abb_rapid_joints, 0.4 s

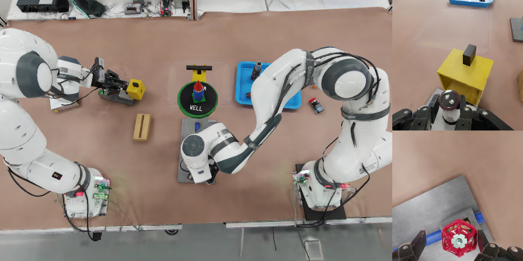R joints 22 40 66 -123 -52 127 -121, 37 15 77, 3 -2 -100, -89 46 -3, 72. L joints -27 16 26 -140 -84 124 150, 468 372 82, 13 -76 -64, -99 -16 -1, 29. Camera -194 11 1120, 37 1 -93, -3 -100 -2
T_ROB_R: MoveAbsJ [22.0,40.2,65.7,-123.3,-51.7,127.1,-121.1], vmax, fine, tool0;
T_ROB_R: g_MoveTo 71.6;
T_ROB_L: MoveAbsJ [-27.1,16.3,26.4,-139.6,-83.8,123.5,149.5], vmax, fine, tool0;
T_ROB_L: g_MoveTo 29.0;

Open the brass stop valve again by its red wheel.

T_ROB_R: MoveAbsJ [20.8,39.4,67.8,-123.5,-50.8,127.5,-121.3], vmax, fine, tool0;
T_ROB_R: g_MoveTo 72.5;
T_ROB_L: MoveAbsJ [-26.5,19.4,25.7,-138.6,-85.5,122.9,151.4], vmax, fine, tool0;
T_ROB_L: g_MoveTo 0.2;
